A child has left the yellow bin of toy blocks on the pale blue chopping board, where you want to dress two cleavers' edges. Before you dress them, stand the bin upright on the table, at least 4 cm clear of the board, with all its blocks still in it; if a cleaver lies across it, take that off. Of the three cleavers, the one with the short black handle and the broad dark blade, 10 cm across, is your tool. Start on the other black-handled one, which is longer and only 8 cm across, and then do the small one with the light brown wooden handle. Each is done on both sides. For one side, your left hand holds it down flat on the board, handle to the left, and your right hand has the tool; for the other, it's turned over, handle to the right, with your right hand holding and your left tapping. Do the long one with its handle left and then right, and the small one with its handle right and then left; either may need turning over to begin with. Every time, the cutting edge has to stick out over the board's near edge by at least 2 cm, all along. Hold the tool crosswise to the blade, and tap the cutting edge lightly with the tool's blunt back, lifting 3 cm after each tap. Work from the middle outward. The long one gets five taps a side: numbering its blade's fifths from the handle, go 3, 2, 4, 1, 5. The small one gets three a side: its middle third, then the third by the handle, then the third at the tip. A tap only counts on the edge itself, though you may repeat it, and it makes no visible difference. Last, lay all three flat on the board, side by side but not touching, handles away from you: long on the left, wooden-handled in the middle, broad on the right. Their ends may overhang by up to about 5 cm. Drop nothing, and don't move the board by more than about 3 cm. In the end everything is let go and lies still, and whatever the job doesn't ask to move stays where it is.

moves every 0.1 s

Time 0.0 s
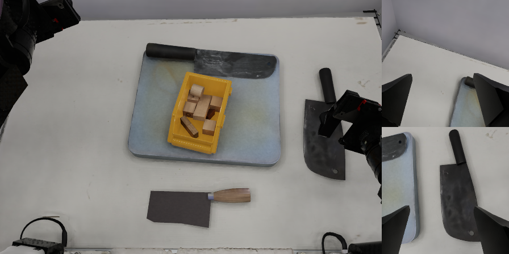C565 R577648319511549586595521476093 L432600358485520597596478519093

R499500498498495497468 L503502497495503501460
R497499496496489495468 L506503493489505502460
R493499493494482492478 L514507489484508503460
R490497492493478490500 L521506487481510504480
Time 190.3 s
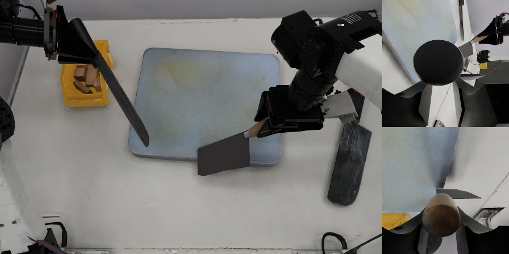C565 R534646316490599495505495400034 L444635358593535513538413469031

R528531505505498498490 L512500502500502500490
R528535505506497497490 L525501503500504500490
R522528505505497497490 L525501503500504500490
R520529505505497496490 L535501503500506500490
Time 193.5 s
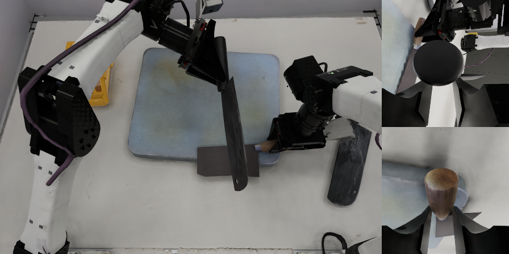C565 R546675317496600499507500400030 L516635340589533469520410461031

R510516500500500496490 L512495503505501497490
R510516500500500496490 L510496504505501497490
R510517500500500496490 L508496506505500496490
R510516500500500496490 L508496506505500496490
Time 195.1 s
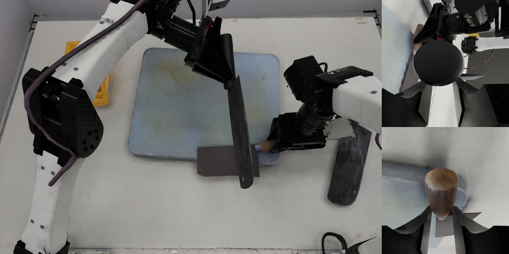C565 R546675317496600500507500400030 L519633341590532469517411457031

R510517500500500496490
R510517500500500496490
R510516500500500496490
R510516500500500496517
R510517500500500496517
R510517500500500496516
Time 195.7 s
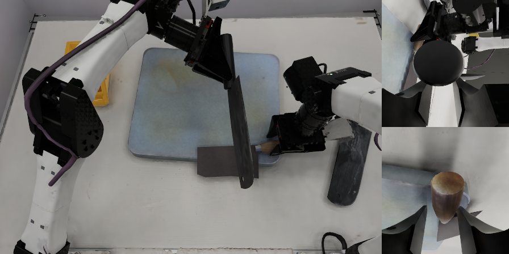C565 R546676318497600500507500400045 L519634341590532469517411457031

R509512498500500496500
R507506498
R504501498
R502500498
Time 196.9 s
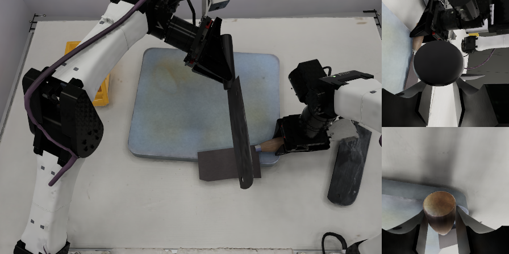C565 R550679318499600500509500400036 L519634340590532469517411457031

R501497500500500500465
R500497500
R500497501
R500497501
R500497501
R500497501
R500497501
R499497501
R499497501
R499497501
R499497501
R499497501
R499497501
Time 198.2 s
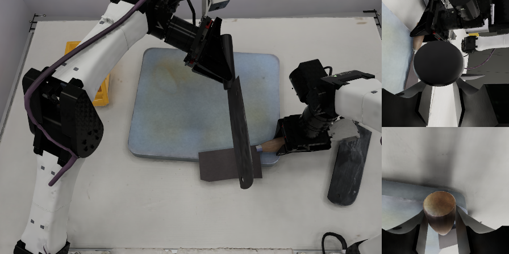C565 R551679318500600500509500400036 L519634340590532469517411457031

R498498501
R498498501
R498499501
R498499501
R500495501498501501490
R502491500496502500490
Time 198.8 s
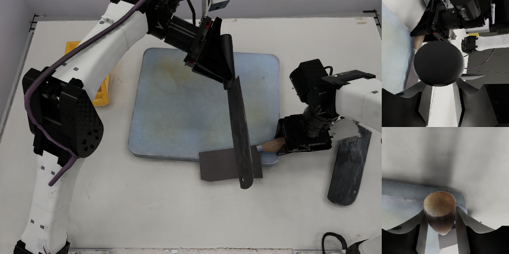C565 R551678318500600500508500400036 L519634340590532469517411457031

R508490499491505500490
R513491497487507499490
R516499493483508499490
R516508488481507498490
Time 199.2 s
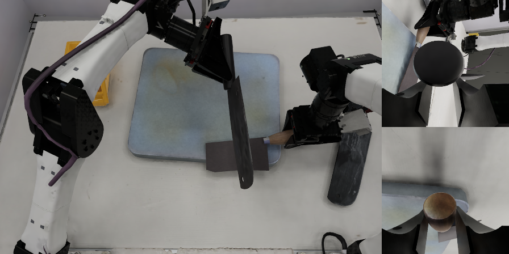C565 R555673320501600496503496400036 L519634340590532469517411457031

R511513485482506499490
R505514486486503499490
R502514489490502499490
R500514491493501500490
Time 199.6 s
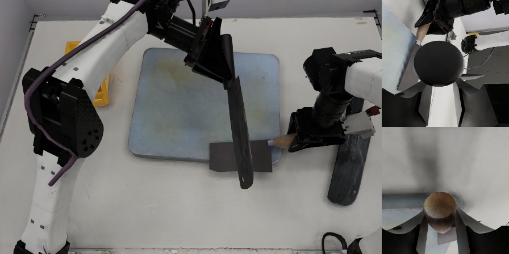C565 R558676319501599485499485401035 L519634340590532469517411457031

R499515492493501500490
R499517493494501500490
R499519493494501500490
R499518493494501500490
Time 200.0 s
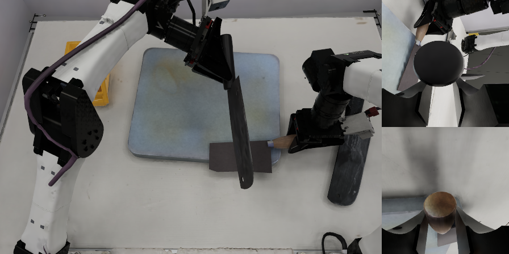C565 R558677318501599484499484401035 L519634340590532469517411457031

R499516493495501500490
R499515494495501500490
R499514494496501500490
R499514494496501500490
R499514494496501500490
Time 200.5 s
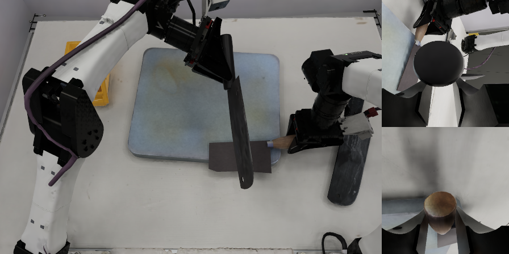C565 R558678318501599483499483401035 L519634340590532469517411457031

R500513493496501500490
R500509494496501499490
R500505496
R500504496
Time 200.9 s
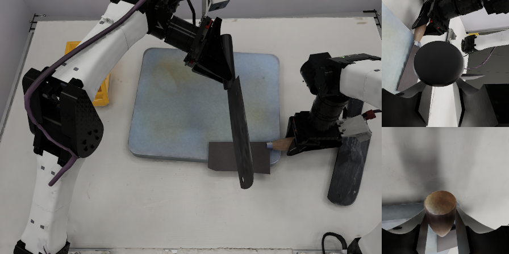C565 R558679318501598482498482402035 L519634340590532469517411457031

R500504496
R500504496
R500504497
R501504497
R501504497
R501504497
R500504497
R500504497
R500497496 L502501500
R500491496 L503503499
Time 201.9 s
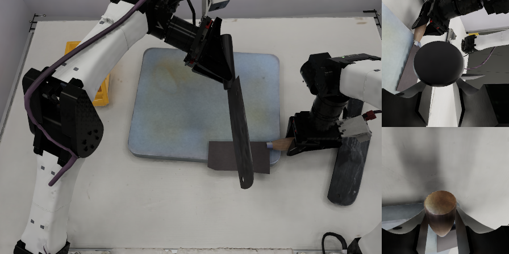C565 R558679318501598481497481402035 L519634340590532469517411457031

R500490496 L503503499
R500490493498497500490 L506506499
R499490491499494500490 L508508498
R499493491499494500490 L509510496
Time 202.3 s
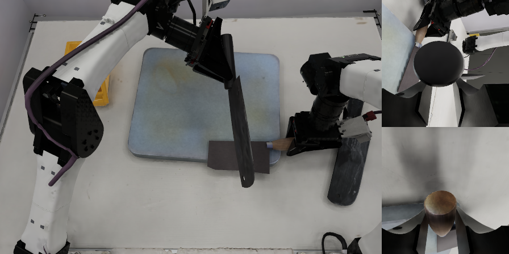C565 R558679317501598481496481402035 L519635341590532470517411457031

R500496491499495500490 L510510495
R500498491499495500490 L510507495
R500501491499495500490 L510504495
R500503491499495500490 L509503496
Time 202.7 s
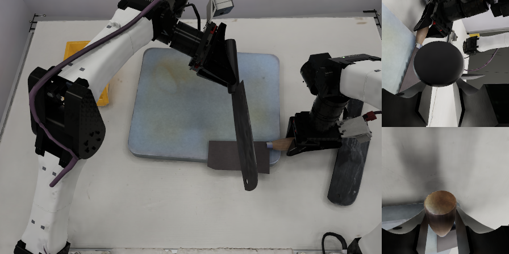C565 R558679317501598481496481402035 L522638340590531469516411458031

R500504491498495500490 L507503496
R500504491498495500490 L505500497
R500504491498495500490 L504498497
R500504491498495500490 L503497497
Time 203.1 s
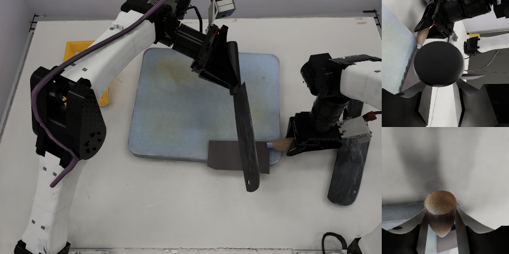C565 R558679317501598482496482402035 L522639340590531469516411458031

R500504491498495500490 L503497497
R500504491498495499490 L502497496
R500504491498495499490 L502496497
R500504491498495499490 L502495498
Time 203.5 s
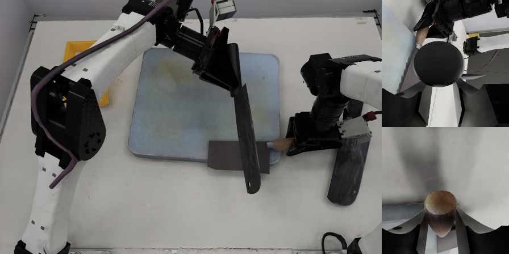C565 R558679317501598482497482402035 L523639339590531468517410459031

R500504491498495500490 L501495500503500501490
R500504491498495499490 L500498501
R500504491498495499490 L499501502
R500504491498495499490 L499502503
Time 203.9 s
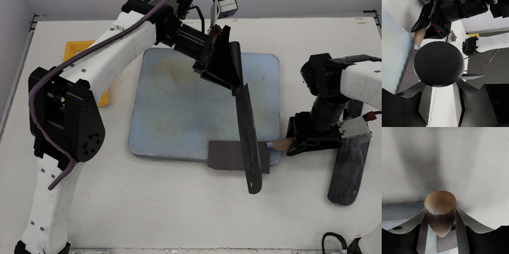C565 R558679317501598482497482402035 L523637339590531468516411458031

R500504491498495499490 L499502502
R500504491498495499490 L499501502
R500504491498495499490 L499502502
R500504491498495499490 L499502502
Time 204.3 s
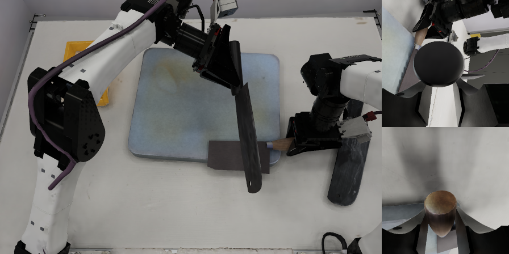C565 R558679317501598482497482402035 L523637339589532469517412457031

R500504491498495500490 L500503501
R500504491498495499490 L500504501
R500504491498495499490 L500505501
R500504491498495499490 L500505501
R499490492497495500490 L500505501
R499477492498494500490 L500505501
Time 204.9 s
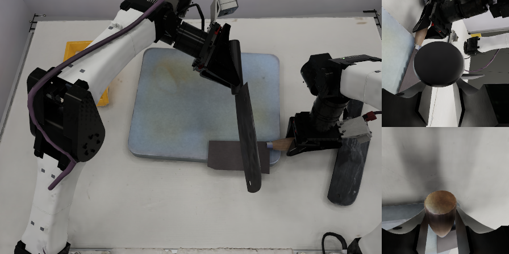C565 R558679317501598482497482402035 L523636339589532469517412456031

R498475493498494500490 L500505501
R497474494498494500490 L500504501
R496475499500494501490 L500505501
R495477502502494502490 L500504501
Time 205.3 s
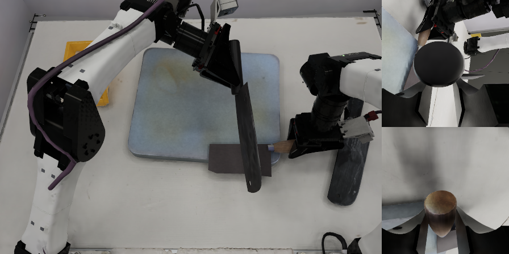C565 R558678315503598478497478402035 L523636339589532469517412456031

R496480501502495502490 L500504501
R496481501502495502490 L500504501
R496481502502495502490 L500503501
R496481502502495502490
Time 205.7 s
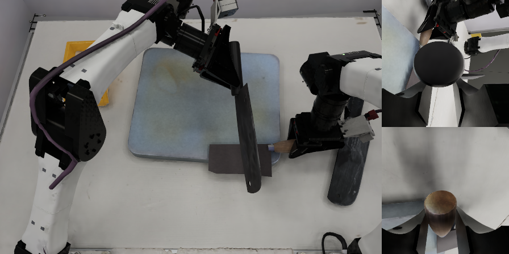C565 R558677315503597478499478403035 L523638339589533469517412457031

R496482502502496502490
R498486501502497502490
R499490500
R500495500
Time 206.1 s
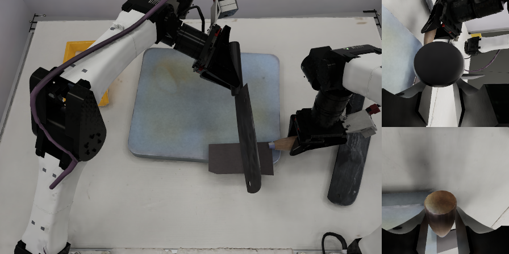C565 R558673315503598479503479402035 L523638339589533469517412457031

hold
hold
R499501502
R499501502
R499501502
R499501502
R499501502
R499501502
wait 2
R499508502
R499513502
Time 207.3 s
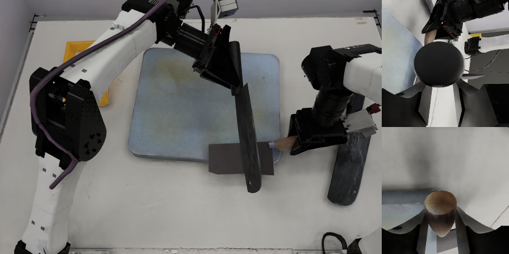C565 R557673316502598480503480402035 L523638339589533469517412456031

R499515501
R500518498499500499490
R501521494497500499490
R502523492496501498490
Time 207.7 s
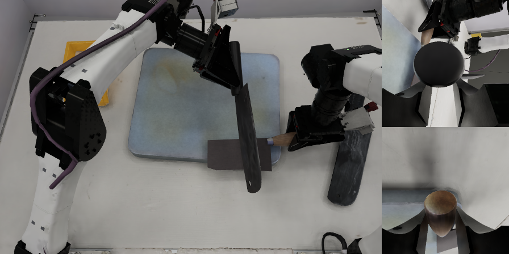C565 R557674318502599484503484401035 L523638339589533469517412456031

R502523490495501498490
R502523491495501498490
R502522491496501498490
R502520491496500498490
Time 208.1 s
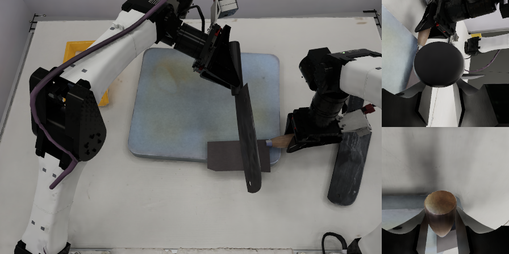C565 R557677319502599484503484401035 L523638339589533469517412456031

R503518490496500498490
R502515490495500498490
R503514489495500498490
R503514488495500498490
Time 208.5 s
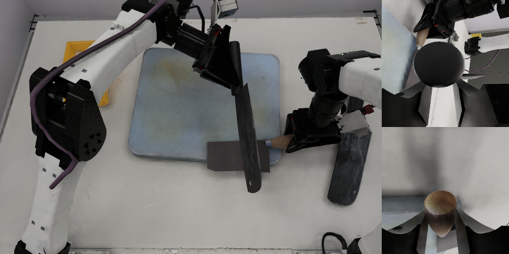C565 R557678319502599484503484401035 L523638339589533469517412456031

R503513489495500498490
R502512489496500498490
R502508494497500498490
R502507494498500498490
R502507495
R501506494
R501506494
R501506495
R501506495
R501506494
R501506495
R501506495
R501506495
R501506494 L498515502
R501506495 L496529505498500500490
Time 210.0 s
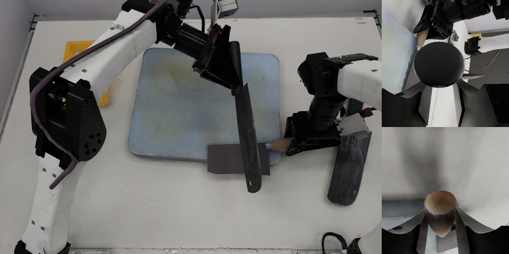C565 R557679317502598482503482402035 L523638339589533469517412456031

R501506494 L496534506
R501506495 L497542503
R501506495 L498546503
R501506495 L499546501
